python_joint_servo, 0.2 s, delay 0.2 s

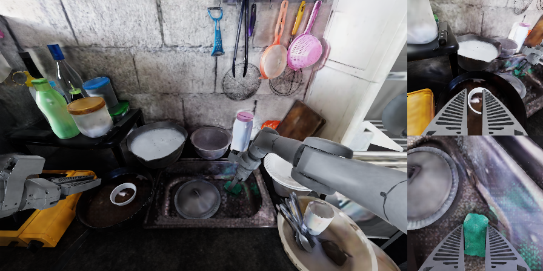R joints 10 -10 -72 -21 15 -31 56, 610 -129 -103, 6 30 -95, 84 -53 -11, 46. L joints 101 42 -57 -129 -46 46 -40, 418 400 177, 72 -38 -59, -42 -91 7, 31. Base. Camera 50 26 625, 81 -1 -58, -1 -100 0
right.servo_j([0.182, -0.170, -1.256, -0.359, 0.270, -0.539, 0.978])
right.gripper.move(0.046)
left.servo_j([1.771, 0.738, -0.999, -2.247, -0.806, 0.799, -0.694])
left.gripper.move(0.031)
base.move(0.000, 0.000, 0.000)

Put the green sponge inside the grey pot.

right.servo_j([0.203, -0.172, -1.256, -0.349, 0.269, -0.549, 1.008])
right.gripper.move(0.001)
left.gripper.move(0.034)
